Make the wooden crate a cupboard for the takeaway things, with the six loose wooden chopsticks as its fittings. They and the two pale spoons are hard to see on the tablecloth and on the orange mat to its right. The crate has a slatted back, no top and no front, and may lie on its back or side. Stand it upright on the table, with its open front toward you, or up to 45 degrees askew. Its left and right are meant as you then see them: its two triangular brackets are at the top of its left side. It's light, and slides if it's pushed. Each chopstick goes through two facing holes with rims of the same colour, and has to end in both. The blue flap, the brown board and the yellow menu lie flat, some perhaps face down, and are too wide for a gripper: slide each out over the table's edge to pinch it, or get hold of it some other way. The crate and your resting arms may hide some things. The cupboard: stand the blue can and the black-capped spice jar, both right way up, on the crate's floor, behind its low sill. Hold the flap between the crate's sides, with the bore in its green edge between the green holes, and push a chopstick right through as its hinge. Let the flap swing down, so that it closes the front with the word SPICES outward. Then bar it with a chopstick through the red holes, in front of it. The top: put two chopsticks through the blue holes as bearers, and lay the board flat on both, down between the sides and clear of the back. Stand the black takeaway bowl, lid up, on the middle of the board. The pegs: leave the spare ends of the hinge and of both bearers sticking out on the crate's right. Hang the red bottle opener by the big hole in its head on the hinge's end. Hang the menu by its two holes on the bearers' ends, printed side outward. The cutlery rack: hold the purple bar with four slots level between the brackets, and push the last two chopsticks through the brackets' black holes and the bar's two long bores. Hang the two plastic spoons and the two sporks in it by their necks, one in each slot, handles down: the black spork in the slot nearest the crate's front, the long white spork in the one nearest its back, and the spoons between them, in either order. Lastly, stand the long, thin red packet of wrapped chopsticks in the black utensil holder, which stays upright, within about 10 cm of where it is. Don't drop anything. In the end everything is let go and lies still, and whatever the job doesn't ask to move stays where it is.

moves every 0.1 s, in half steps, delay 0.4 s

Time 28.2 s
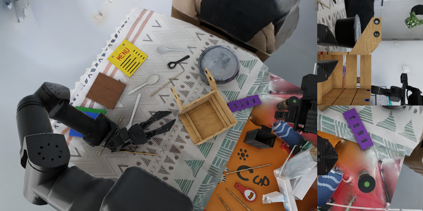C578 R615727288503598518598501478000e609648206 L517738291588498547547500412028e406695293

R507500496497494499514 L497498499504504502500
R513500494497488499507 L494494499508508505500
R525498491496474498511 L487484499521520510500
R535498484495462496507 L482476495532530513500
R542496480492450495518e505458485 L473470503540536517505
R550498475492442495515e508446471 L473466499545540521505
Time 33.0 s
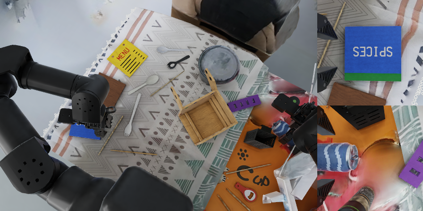C578 R632749276511599490566500575086e608643208 L448748284500600499515501599055e393658302

R501508502500500500460
R501502502500500500460
R501498502500500500460
R502498499500500500460
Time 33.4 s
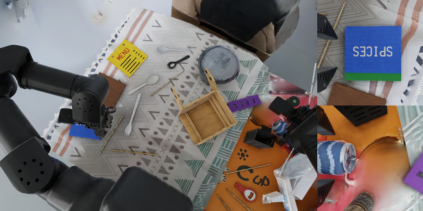C578 R632755275511599489566501575086e607646210 L448748284500600499515501599055e393658302

R502498499500500500460
R503498501500502500460
R502486499
R502472499
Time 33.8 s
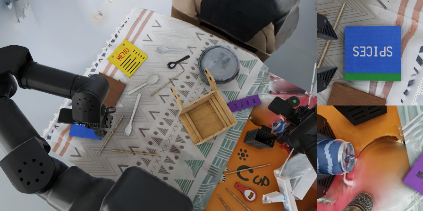C578 R632756275511599489566501575064e607647210 L448748284500600499515501599055e393658302

R501454502
R504442502e507482478
R505450504e507488478
R502466503
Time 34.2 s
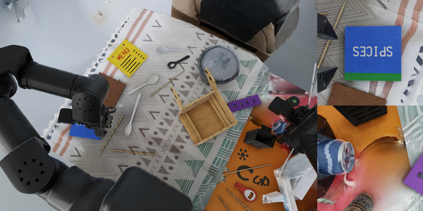C578 R632754275511599489566501575064e608646209 L448748284500600499515501599055e393658302

R501484502
R503492501
R503496501
R503496501
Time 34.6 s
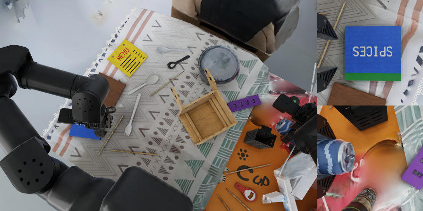C578 R632745275511599489566501575064e608643207 L448748284500600499515501599055e393658302

R503496501
R503496501
R503496501
R503496501
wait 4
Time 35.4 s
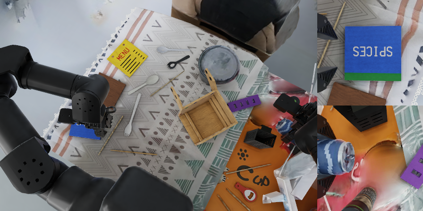C578 R632745275511599489566501575064e608642206 L448748284500600499515501599055e393658302

R500486500
R500472500
R503438501
R503412501
R490400495515500497490
R473404484526500495490e517480405
R443428463542504494490
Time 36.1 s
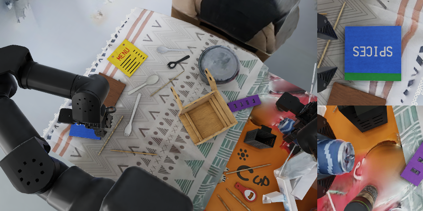C578 R632739274511599488567502574064e609640203 L448748284500600499515501599055e393658302

R416448455557504492490
R397464436562504493490
R394466435564504492490
R393468431564506492490
